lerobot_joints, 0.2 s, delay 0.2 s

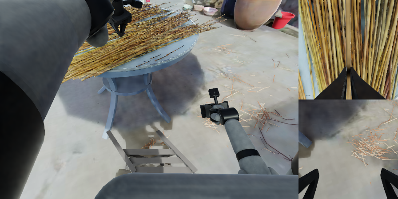R joints 5 15 -1 -97 0 41 0, 592 -282 -287, 73 -13 -67, 3 -97 23, 89. L joints -83 2 -38 -28 -19 54 -76, 681 182 76, 23 -1 -97, -72 -68 -16, 5. Torso joints 320. Base. Camera 66 57 335, 69 0 -73, 1 -100 0
{"right_j1.pos": 4.6, "right_j2.pos": 15.4, "right_j3.pos": -0.7, "right_j4.pos": -96.9, "right_j5.pos": 0.1, "right_j6.pos": 40.9, "right_j7.pos": -0.1, "right_grip.pos": 99, "left_j1.pos": -82.5, "left_j2.pos": 2.3, "left_j3.pos": -38.2, "left_j4.pos": -27.7, "left_j5.pos": -19.1, "left_j6.pos": 54.1, "left_j7.pos": -76.1, "left_grip.pos": 6, "t1.pos": 320.0, "forward.pos": 0.0, "left.pos": 0.0, "turn_left.pos": 0.0}

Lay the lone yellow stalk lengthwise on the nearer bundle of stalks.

{"right_j1.pos": 4.6, "right_j2.pos": 15.4, "right_j3.pos": -0.7, "right_j4.pos": -96.9, "right_j5.pos": 0.1, "right_j6.pos": 40.9, "right_j7.pos": -0.1, "right_grip.pos": 99, "left_j1.pos": -79.1, "left_j2.pos": 2.9, "left_j3.pos": -34.0, "left_j4.pos": -29.9, "left_j5.pos": -24.0, "left_j6.pos": 53.2, "left_j7.pos": -75.0, "left_grip.pos": 0, "t1.pos": 320.0, "forward.pos": 0.0, "left.pos": 0.0, "turn_left.pos": 0.0}
